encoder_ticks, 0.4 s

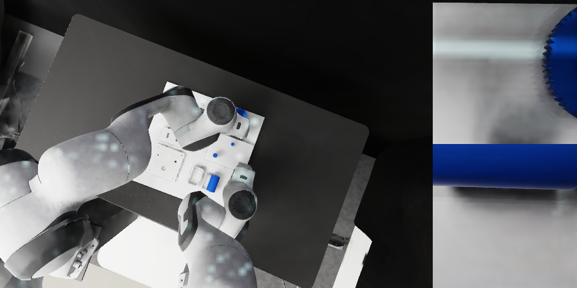R joints 10 18 -2 -160 20 177 -58, 355 -231 21, -1 0 -100, 100 2 -1, 49. L joints -22 45 -11 -100 14 144 3, 554 -104 32, 1 0 -100, 1 -100 0, 14. Camera 448 -132 910, 4 2 -100, 35 -94 0
2165,2250,2020,229,2276,4064,1385,49,1793,2557,1922,905,2204,3691,2086,14

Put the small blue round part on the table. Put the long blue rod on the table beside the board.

2267,2129,1865,210,2164,3957,1444,6,1862,2437,1902,778,2186,3691,2139,0
